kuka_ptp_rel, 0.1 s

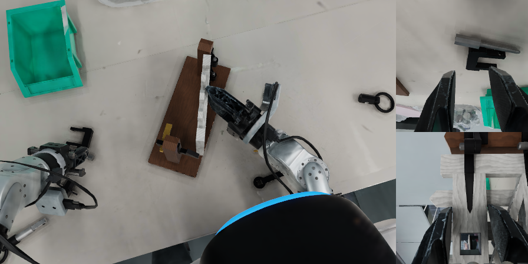R joints -1 2 -5 -14 92 35 -5, 313 -47 100, 86 51 0, 0 0 -100, 34. L joints -62 86 -67 -4 91 -44 6, 298 224 50, 40 -25 -88, 42 91 -7, 28. Camera 91 48 675, 27 -8 -96, -30 -95 0

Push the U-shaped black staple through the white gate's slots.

R: GRIP(0.0)
L: PTP_REL {A1 0.53, A2 -1.26, A3 -0.16, A4 0.97, A5 0.61, A6 0.57, A7 0.15}
L: GRIP(27.3)
